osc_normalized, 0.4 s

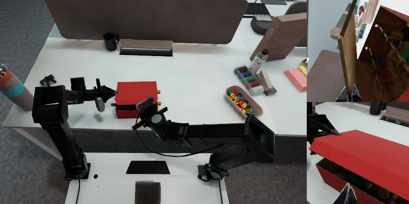R 231 33 165, 78 53 -35, 56 -83 0, 0. L 346 164 128, 15 -99 -4, -31 -1 -95, 3. Camera -182 -1 871, 54 -2 -84, 0 -100 3

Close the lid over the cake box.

[0.000, 0.000, 0.000, 0.000, 0.000, 0.000, 1.00, -0.016, 0.000, -0.056, 0.004, -0.149, -0.001, 1.00]
